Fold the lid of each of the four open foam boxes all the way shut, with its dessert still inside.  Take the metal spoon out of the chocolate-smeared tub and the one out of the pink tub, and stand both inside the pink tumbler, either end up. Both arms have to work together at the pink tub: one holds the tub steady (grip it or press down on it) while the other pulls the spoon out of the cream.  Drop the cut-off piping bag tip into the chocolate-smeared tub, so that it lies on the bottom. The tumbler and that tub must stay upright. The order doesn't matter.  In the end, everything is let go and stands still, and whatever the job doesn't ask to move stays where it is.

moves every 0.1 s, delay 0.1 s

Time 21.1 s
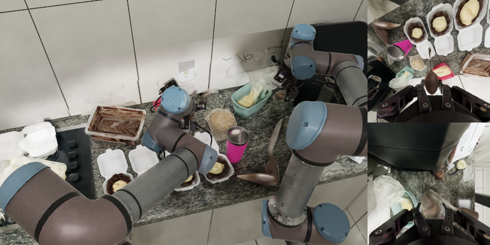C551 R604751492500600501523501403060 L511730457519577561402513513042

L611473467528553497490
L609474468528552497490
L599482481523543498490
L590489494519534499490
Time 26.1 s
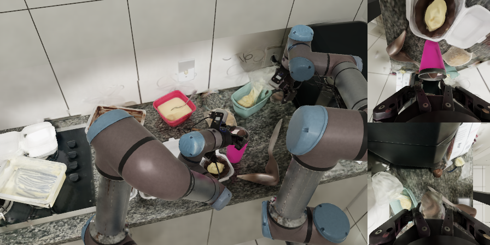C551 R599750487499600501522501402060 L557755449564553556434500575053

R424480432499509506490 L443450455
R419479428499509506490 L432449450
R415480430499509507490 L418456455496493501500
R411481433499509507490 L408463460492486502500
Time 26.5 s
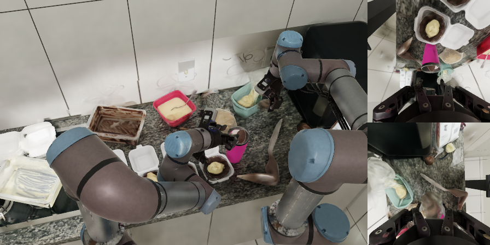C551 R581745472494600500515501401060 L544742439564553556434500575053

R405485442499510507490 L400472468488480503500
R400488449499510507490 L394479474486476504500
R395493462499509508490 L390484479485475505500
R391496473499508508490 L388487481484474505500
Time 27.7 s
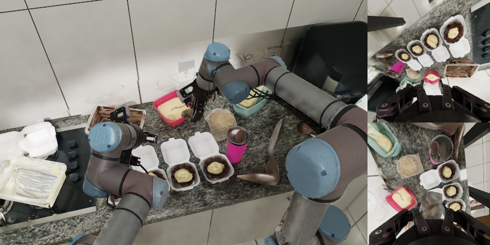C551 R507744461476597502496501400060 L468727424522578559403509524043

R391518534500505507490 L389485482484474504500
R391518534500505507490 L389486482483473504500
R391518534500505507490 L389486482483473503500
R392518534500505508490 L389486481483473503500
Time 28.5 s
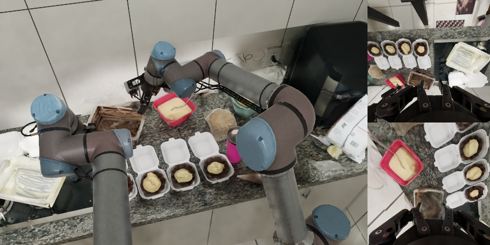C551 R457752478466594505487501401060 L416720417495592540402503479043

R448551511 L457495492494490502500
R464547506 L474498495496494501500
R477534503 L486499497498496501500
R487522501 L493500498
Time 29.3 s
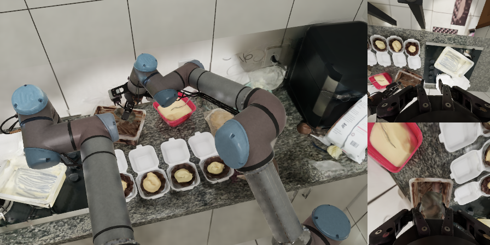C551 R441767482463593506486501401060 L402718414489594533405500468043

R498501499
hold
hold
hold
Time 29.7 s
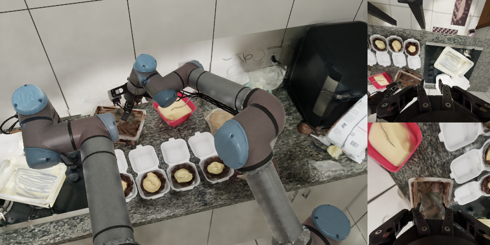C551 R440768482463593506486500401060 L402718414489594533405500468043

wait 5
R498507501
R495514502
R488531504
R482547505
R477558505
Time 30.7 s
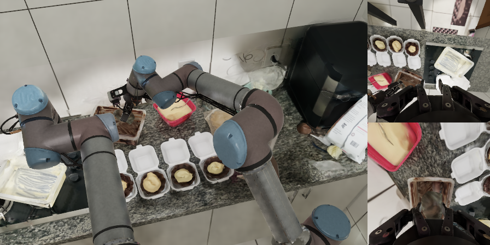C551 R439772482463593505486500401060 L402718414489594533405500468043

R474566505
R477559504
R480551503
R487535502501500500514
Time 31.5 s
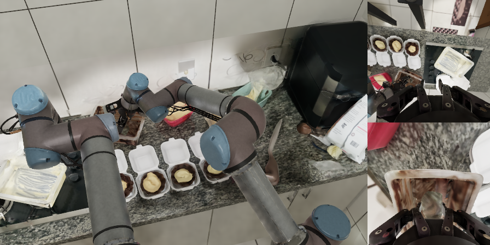C551 R431792483463593506486501401074 L402718414489594533405500468043

R499502500
hold
hold
hold
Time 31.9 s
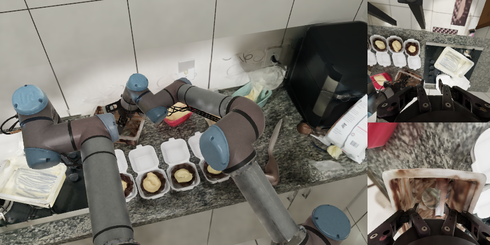C551 R431792483463593506486501401074 L402718414489594533405500468043

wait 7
R503492500 L505502505
R506485500 L510505510500499499500
R514465499 L524511523499498497495
R522448498 L537518534499496496495
R531430498 L552527546499494494494
R538417498 L563532555499493493490
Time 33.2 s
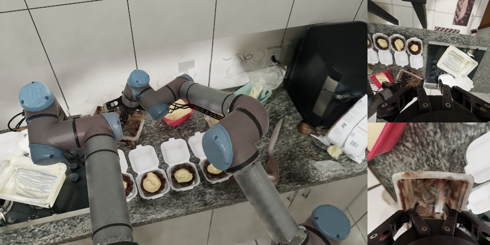C551 R433785483463593506486501401074 L407720419490594533406501467041

R553417505502494499500 L570535561499492493500
R565421512503489499500 L574537565499491493500
R578438523506481499490 L577538567499491493500
R587453532507475499490 L578539567499491492500
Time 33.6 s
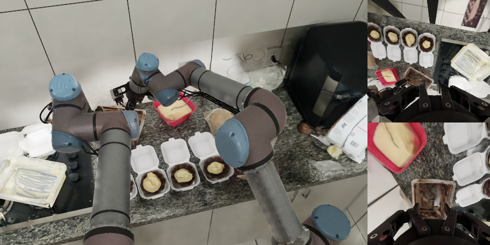C551 R445766484463593506490502401074 L422727433493595532408507460033

R594467539508471499484 L578539568499491492500
R597476544509469499484 L578538568499491492500
R599481546509468499485 L578538569499491492500
R600483547510468498488 L579538569499491492500
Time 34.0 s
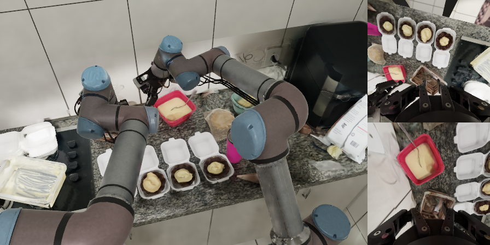C551 R466756493463593503513508401062 L441736450497595530412512453033

R601484547510467498486 L579538569499491492500
R601485547510467498488 L579538568499491492500
R599488546509467499486 L575545566499492493495
R596491546509468499488 L571552565499493494495
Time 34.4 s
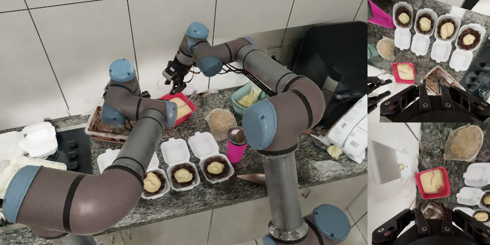C551 R490752504464593501539516409050 L459745466501595530417517447033

R585507542507476499492 L561560558499495496495
R575521540505483500494 L551565552499497497490
R557527532503490500500 L538558540
R543531524501495500500 L528549530
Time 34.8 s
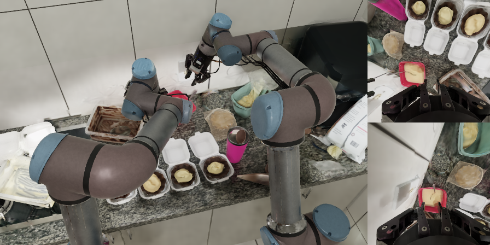C551 R513753516465594499558521422040 L475760482504596529421520443028

R527526516 L518533519
R516517509 L511521511500500500504
R509511505 L506512506500500500505
R505507503 L503506503500500500505
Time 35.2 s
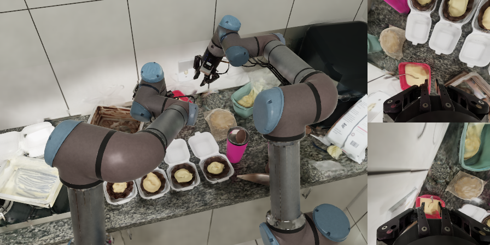C551 R519758519465594499560522423040 L479767486504596529421521442023

R503505501 L501504501500500500505
R502504501 L501502501
R501503500
hold
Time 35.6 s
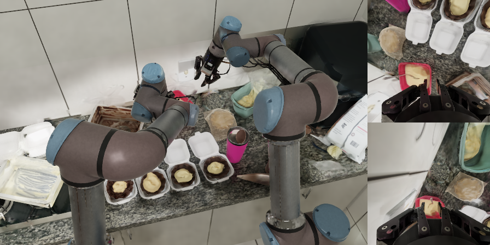C551 R520759520465594499560521423040 L480768487504596529421521442028

hold
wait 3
R498505499 L499507501
R496511497 L499513503
R492523496 L499526507
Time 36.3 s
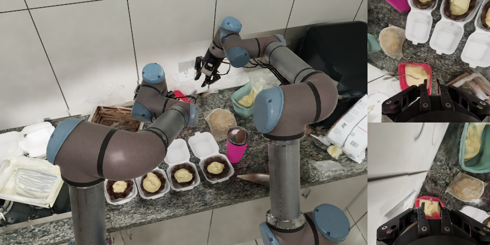C551 R520760520465594498560521423040 L480769487504596529421521442028

R488533495500501500500 L499538509
R485540495 L499545511
R483544496 L500549512
R485540497 L500545511
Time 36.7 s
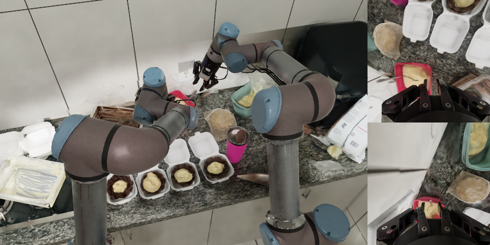C551 R517767519465593499560521423040 L480776489504596529421521443028

R486536498 L500540510
R490525499500500500460 L499529507499500500473
R493516499500500500460 L499519504499500500473
R496509499500500500460 L499511502500500500473
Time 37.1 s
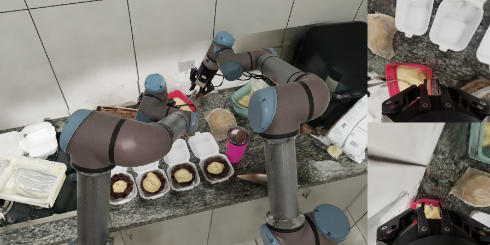C551 R514775518464593499559522422040 L480785492504596529421521443028

R498505499 L499505501
R499502499500500500471 L499502501500500500488
R499501500500500500485 L499502499500500501494
R499501500500500500489 L499502499499500501493
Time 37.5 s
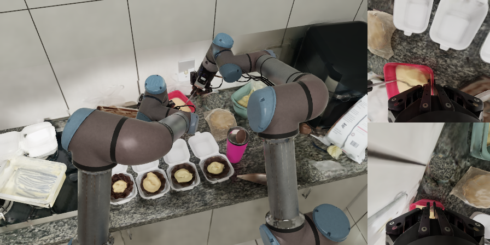C551 R514777518464593499559522422011 L480787493504596529421521443007

R499500500500500500489 L499502498499500501493
R499500500500500500489 L499502498
L500502498
L500501498
L500501498
L500501498
L500501498
L500501498
L500502498
L500502498
L500502498
L500502498
L500501498
L500501498
R501496500 L500501498
R502493500 L500501498
R504489500 L500501498
R505485500 L500501498
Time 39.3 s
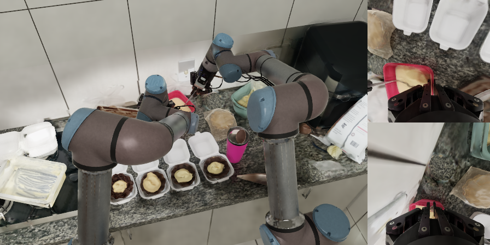C551 R514777518465593499559521422011 L480787493503596529421520442007

R509477500 L500501498
R512470500 L500501498
R516461499 L500502498
R520454497 L500502498
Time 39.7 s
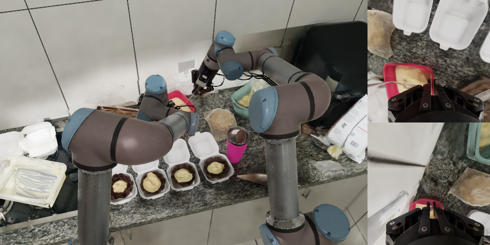C551 R516773518465594498559521422011 L480787493503596529421520442007

R519456497 L500502498
R517460497 L500501498
R512471498 L500501498
R508480499 L500501498
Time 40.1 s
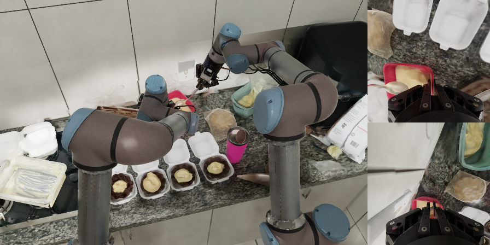C551 R520764517465594498559521422011 L480787493503596529421520442007

R504487500 L500501498
R502492501 L500502498
R501494501 L500502498
R500497501 L500501498
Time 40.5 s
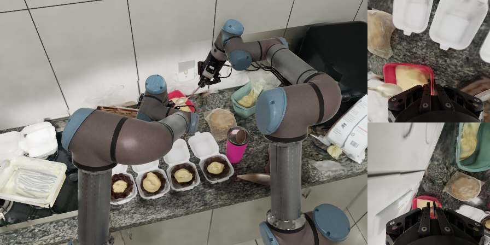C551 R521760516465593498559521422010 L480787493503596529421520442007

L500502498
L500502498
R499502500 L500502498
R499502500 L500501498
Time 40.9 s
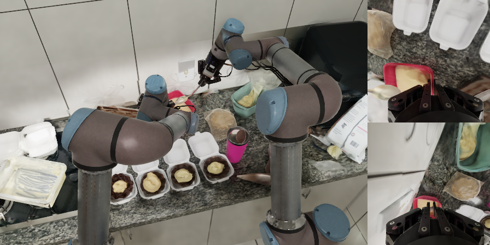C551 R521759517464593499559522422010 L480787493503596529421520442007

R499502500 L500501498
R499502500 L500501498
R500502499 L500502498
R500503499 L500502498
R500502499 L500502498
L500502498
L500501498
L500501498
L500501498
L500501498
L500502498
R502492499 L500502498500500500514
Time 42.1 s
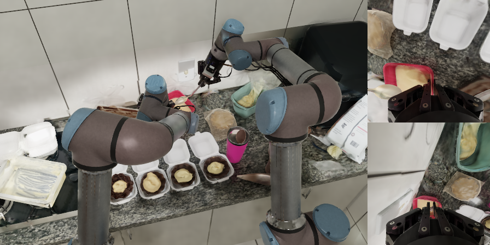C551 R521760517464593499559522422010 L480787493503596529421520442007

R504485498 L500502498500500500507
R511463495 L500501498500500500520
R516442494 L500502498499500500520
R523425487 L499493495500500500511
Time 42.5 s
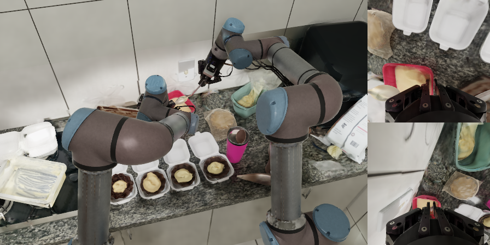C551 R522757516465594498559521422010 L480787492503596529421520442016

R527416481 L498486492500500500513
R528424474499507495490 L495469484
R527434469497513490490 L493452478
R529447457492527480490 L483442468500502501500
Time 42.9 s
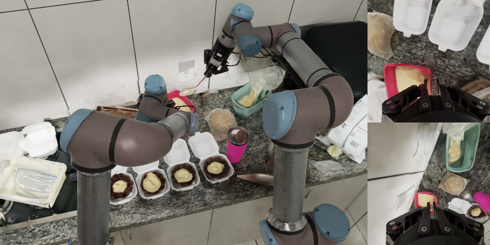C551 R528740512465594498558520421010 L480785491503596529421520442027

R530457446488539472490 L474437461500504502500
R532465433485549465490 L457437451501508503511
R534470425484555461490 L444439443501511504511
R536473418483559458490 L434442437501513505518
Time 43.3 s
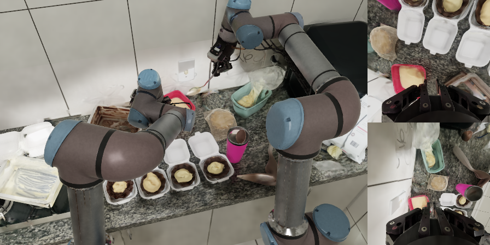C551 R535729499485599496536501407010 L474771482503596529419519445027

R536475415483560457490 L428444433501514506518
R536476413483560456490 L425445431502515506515
R536476412482560455490 L423446430502515507513
R535477413482559456490 L423446430502515507514
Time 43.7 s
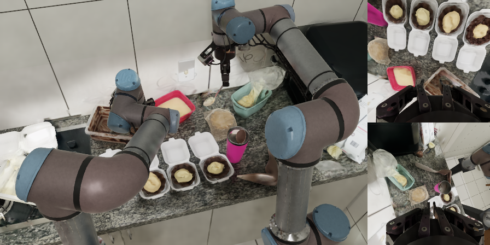C551 R543724479514597480484482403010 L457757467502595530412516455045

R534479416482557457490 L423446429502515507514
R532485421487544467490 L423446429502515507515
R531491426491532475490 L423446429502515506514
R527497439495519485490 L423447429501515506515
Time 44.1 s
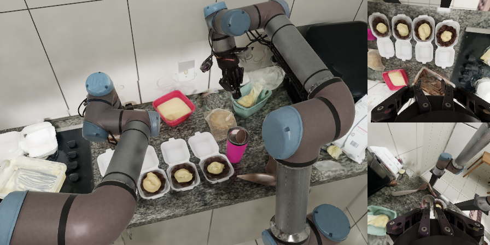C551 R551719458530584455437483424010 L439744451500595531406511467058

R523500449497510492490 L423447429501515506514
R517501466499505496490 L423446429501515507514
R511501479499503498490 L423444430502515507514
R506500489 L426446433502515506514
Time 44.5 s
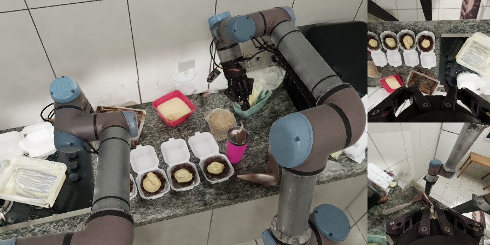C551 R557719445532580449427487433010 L418730432499595532402506480073

R504500495 L429449435502514506513
R502499498 L442458447502511505509
L454466457502509504508
L470477471501506503500
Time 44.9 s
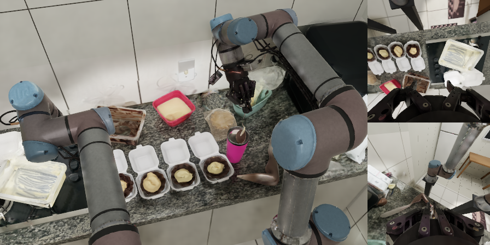C551 R557719444532579448426487434010 L403720419499594533401502490086

L482485482501504502500
L491491490
L496494495
L498496497
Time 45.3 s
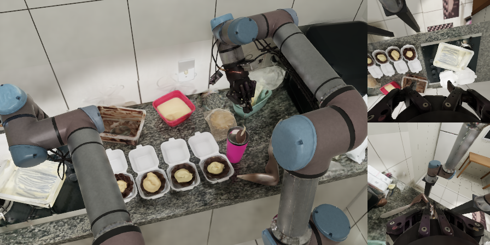C551 R558719443532579448426487434010 L398717414498594534400500494087

L499497499
L500497499
hold
hold
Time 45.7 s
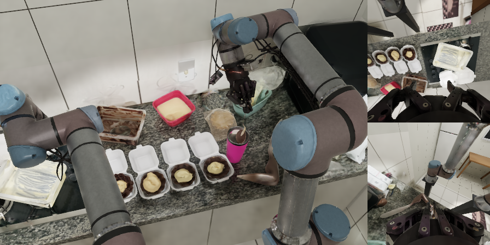C551 R558719443532579448426487434010 L397716413498594534400500495087

hold
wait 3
R500508500
R500515500
R500531500
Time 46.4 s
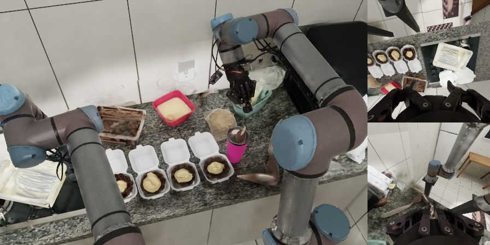C551 R558719444532579448426487434010 L397715413498594534400500494087

R501545500
R501555500
R501562500
R501565500
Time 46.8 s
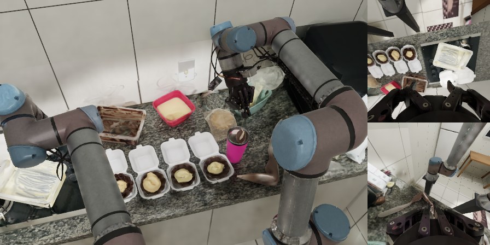C551 R557728444532579448426487434010 L397715413498594534400500495087

R501566500
R502560499
R502554499
R502548499
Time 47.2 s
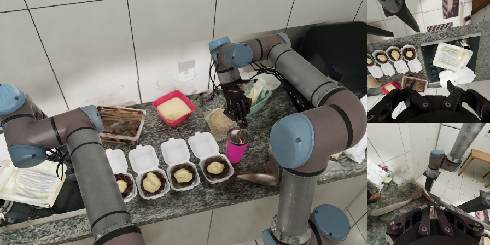C551 R557745444532579448426487434010 L397715413498594534400500495087

R502545499
R502539500
R502535500
R501525500500499500514
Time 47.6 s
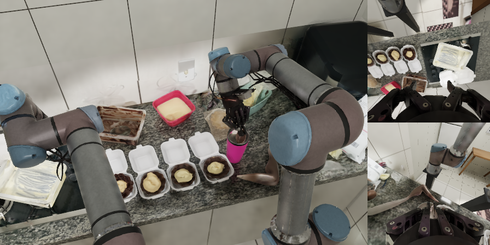C551 R558754444532579448426487434010 L397715413498594534400500495087

R501517499500499500514
R501510499500499500514
R501505499500500500514
R501503499500500500509
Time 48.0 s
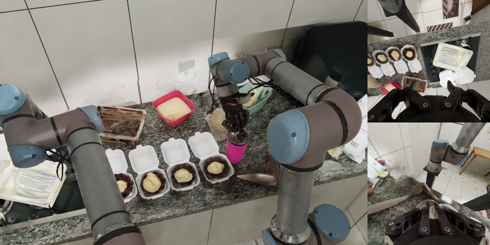C551 R558759444532580449426487434019 L397715413498594534400500495087

hold
hold
hold
hold
